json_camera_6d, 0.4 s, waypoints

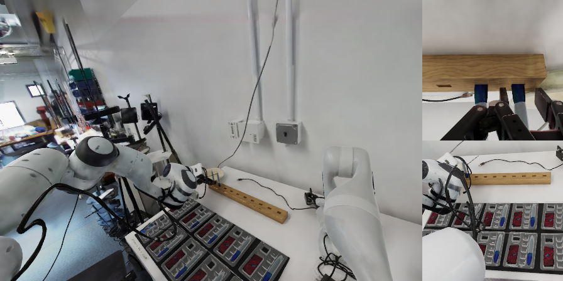R 6 252 1050, 63 33 70, -70 -13 70, 36. Camera 644, -16 -93 -34
{"arm": {"position": [0.006, 0.252, 1.050], "rotation": [-0.321, 0.936, -0.144, -0.704, -0.134, 0.697], "gripper": 0.036}}

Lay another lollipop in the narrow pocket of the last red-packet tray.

{"arm": {"position": [0.006, 0.252, 1.050], "rotation": [-0.322, 0.936, -0.145, -0.704, -0.134, 0.698], "gripper": 0.000}}
